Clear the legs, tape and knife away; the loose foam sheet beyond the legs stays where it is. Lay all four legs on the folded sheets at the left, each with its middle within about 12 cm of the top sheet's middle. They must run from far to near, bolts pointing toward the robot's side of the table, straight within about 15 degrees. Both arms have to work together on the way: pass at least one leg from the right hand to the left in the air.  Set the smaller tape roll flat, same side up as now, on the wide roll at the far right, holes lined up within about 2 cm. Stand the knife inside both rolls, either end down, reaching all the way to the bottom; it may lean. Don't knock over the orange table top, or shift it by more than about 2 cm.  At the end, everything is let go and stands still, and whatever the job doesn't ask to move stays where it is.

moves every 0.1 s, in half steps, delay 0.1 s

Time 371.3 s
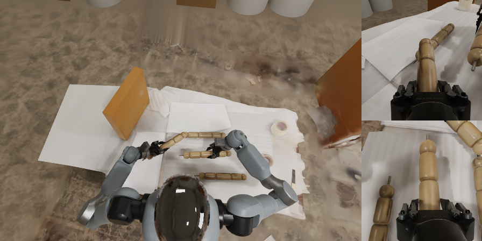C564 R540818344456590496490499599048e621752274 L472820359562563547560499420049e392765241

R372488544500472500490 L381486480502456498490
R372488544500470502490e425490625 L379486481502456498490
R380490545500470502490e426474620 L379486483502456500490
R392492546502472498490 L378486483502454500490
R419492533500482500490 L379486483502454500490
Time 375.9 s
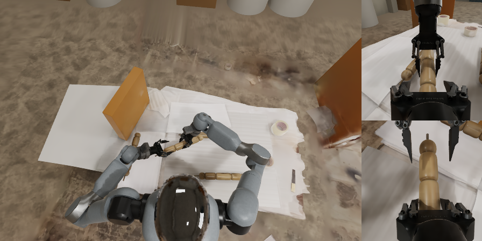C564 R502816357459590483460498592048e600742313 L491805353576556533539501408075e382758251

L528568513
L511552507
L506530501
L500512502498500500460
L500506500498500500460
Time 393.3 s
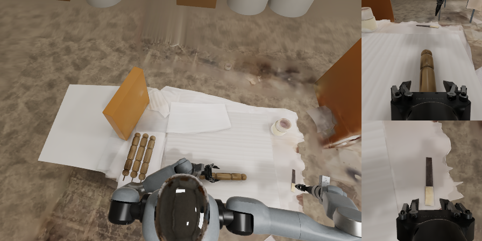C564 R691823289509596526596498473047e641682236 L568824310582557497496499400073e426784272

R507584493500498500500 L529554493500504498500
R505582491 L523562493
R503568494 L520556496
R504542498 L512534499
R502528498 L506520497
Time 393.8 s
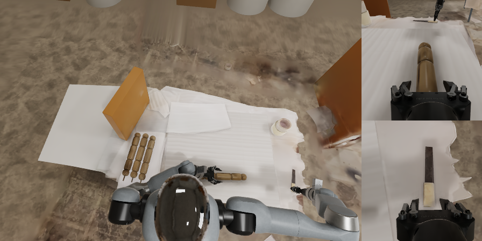C564 R692840287508596526596499474047e643694238 L574836308582557495494499400073e430785272

R502512500 L504506500500500498460e496496515
R500508500 L504502500500500498460e494496519
R500504500500500500460 L500502502500500500460
R500504500500500500460 L500502498500500500460
R496504500500498502464 L500500498500500500460
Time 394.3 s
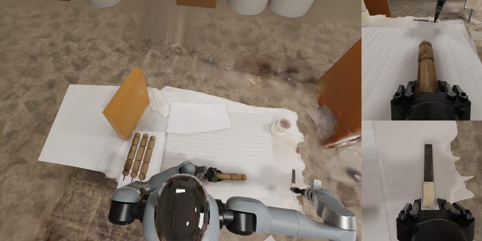C564 R693841287509596526596498473027e643697239 L574837309583556495495499400049e430784274

R496504500500498502474 L500500498500500500460
R496504500500500500474
R496504500500500500474
R494504501
R494504499
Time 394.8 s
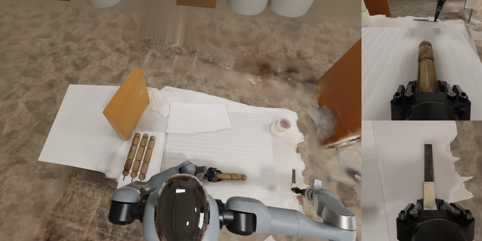C564 R693841288509596526596498474027e643696239 L574837309583556495495499400049e430784274

R496504498
R496504500
R496504500
R496504500
R496504500
R496504500
R496504500
R496494500 L500484500
R496484500 L500466500
R497460508498488498490 L496428502
R504436516497478494490 L493396507502496496490
R508420535499466488490 L462402522503482494490
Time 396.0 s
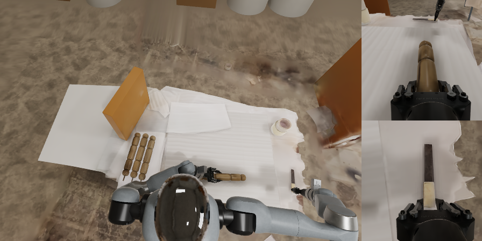C564 R692836288508597525598497482027e643693238 L571828308581558496496498400049e425783271

R505418544501456486490 L431428527503472494490
R500418554501450488490 L396468525500464498490
R502418556501450486490 L387472532500458496490
R503420562502452484490 L381476535500456496490
R501422562502452484490 L381478537502456498490
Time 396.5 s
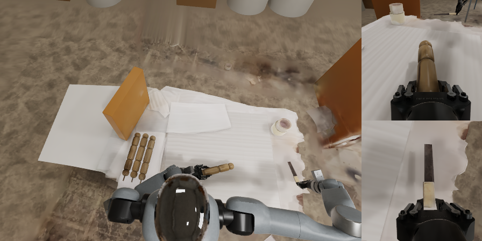C564 R692818298509596526595484525027e641682236 L545821316579557523529499404049e410778251

R501426566502452484490 L381478539502456498490
R503428566502452482490 L381478537502456496490e466448385
R501432568504452481490e493470511 L377482537502456498490e476446388
R499434568504452481490e493472513 L375484537502454498490
R501438568502454478490 L376484541502454498490
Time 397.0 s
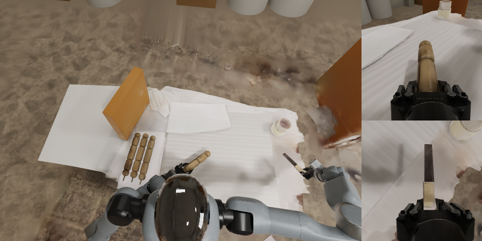C564 R693802314511594532572470563027e640677236 L513819325563557553564499424049e400766225

R499440570504456477490 L375486539502456498490
R498442577505454475490 L376486541502456498490
R502444576505454473490 L376486541502454500490
R498446579505456473490 L374486542502454500490
R498448581507458471490 L373486540502456498490
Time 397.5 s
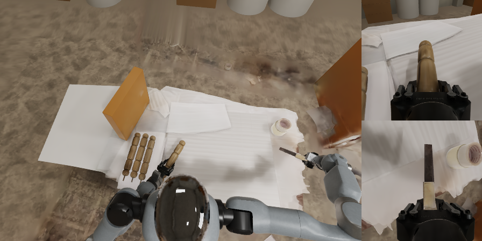C564 R693789332517590540532457584027e639675238 L480818334537557573589499455049e402755207

R496452581507458469490 L383502537504460500490e549490453
R496458579507460469490 L395516535504464500490e551502466
R495462581507462469490 L428550522500478500490
R495466581507462467490 L453574515500490500490
R493468581508462465490 L481570508
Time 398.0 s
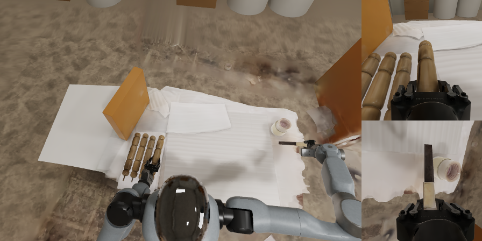C564 R693779351527581552487450585027e640676241 L459827340519557580597499477049e410754200

R494470579508464463490e504510520 L491554507
R494474577508468461490 L501528506
R494478577508470459490 L503512506
R492484577506472459490 L501500506
R494486575506474459490 L501498506
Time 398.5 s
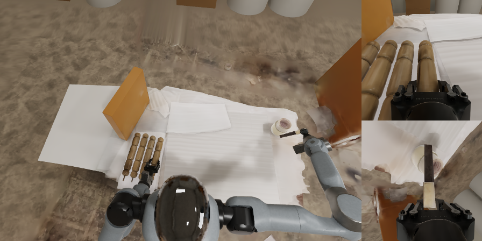C564 R693774370537566565445459573027e641680247 L457834340519557580598499478049e410756201

R494486575508476457490 L500498504
R497490571507478455490 L500498504
R495492571503478451490 L500498504e491502507
R497496569501480450490 L500498504e489500507
R495500567505484451490
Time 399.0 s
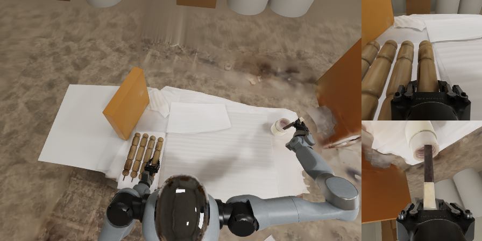C564 R693770388547545576420484558027e640682263 L458834340519557580598499478049e410756202

R497502565509488455490
R495504547507492469490
R497502532506494481490e497532530
R500494518505498491490e504524504
R503496506
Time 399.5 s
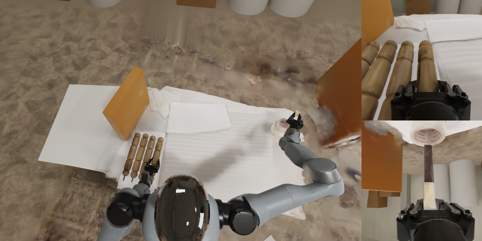C564 R692772397550529582415500552027e637684278 L458834340519557580598499478049e409756202

R503492506
R501492506
R501492506
R499492506
R498494504
R498496504
R498496504
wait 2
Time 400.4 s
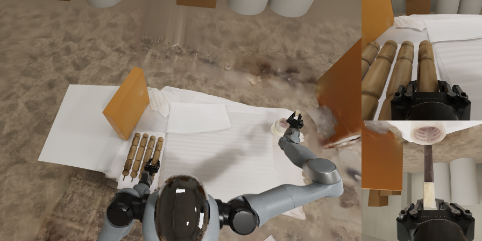C564 R692771398550528582415500552027e638686278 L457834340519556580598499478049e409756202

hold
R500514500 L500500500500500500514
R500526500 L500502500500500500510
R500562498 L500490500500500500508
R500586498e499564524 L498482496
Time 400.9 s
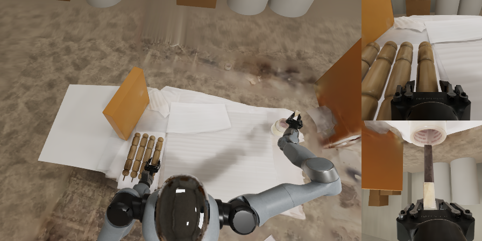C564 R692775399551527582415500553027e637690281 L458833341519556581598499478058e409756202

R500606496e495578527 L499448494
R503608494 L499426492
R504602496 L502426496
R500592498 L500444498
R502566498 L500474496
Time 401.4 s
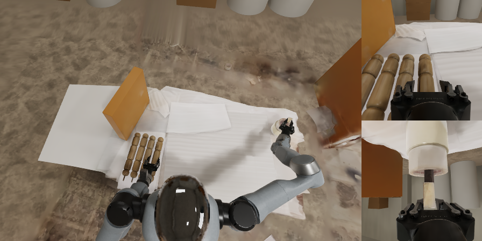C564 R692799398550527582415500553027e634705288 L458819340519556581598499478058e407752200

R502548498 L500492498
R502524500 L497506494
R500516498 L497506494
R500506498500498500530 L497506494
R498504500500498500530 L499506494
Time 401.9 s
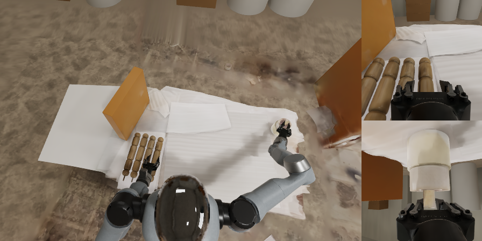C564 R692806398550528582415500552029e633711291 L458817341519556581598499478058e407752199

R497496492500500500526 L500506496
R492492485500500500509 L500504498
R482476464
R473464451
R463452438
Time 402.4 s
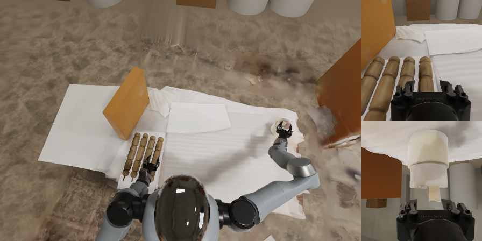C564 R689801393550527582414502552055e636708283 L458818340519556581598499478058e407751199

R455448434
R462458448
R470474461
R482490482
R493500491e504504481
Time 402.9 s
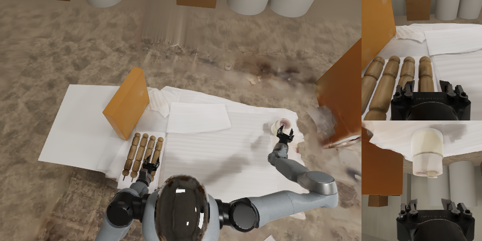C564 R682791382550527582414500552055e642700269 L458818340519556581598499478058e407751199

R498504496e503506488
R499504494
R499506494
R500504496
hold
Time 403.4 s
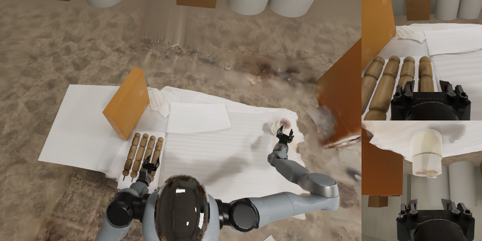C564 R682791382550527582414500552055e642701267 L458818340519556581598499478058e407751199

hold
hold
hold
hold
hold
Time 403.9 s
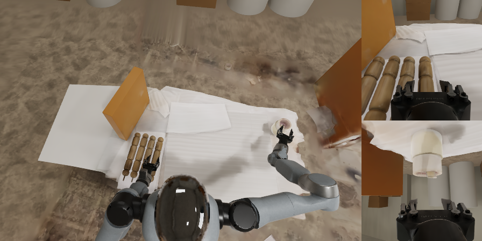C564 R682791382550527582414500552055e642701267 L458818340519556581598499478058e407751199

hold
hold
hold
hold
hold
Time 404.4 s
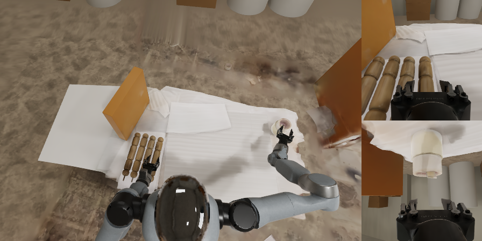C564 R682792382550527582415500552055e642701267 L458818340519556581598499478058e407751199

hold
hold
hold
hold
hold
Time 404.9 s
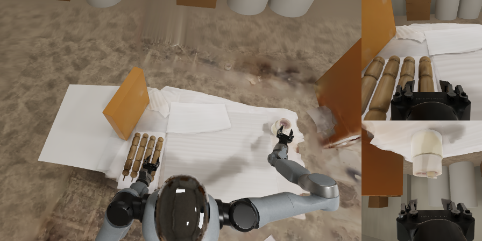C564 R682792382550527582415500552055e642701267 L458818340519556581598499478058e407751199

done
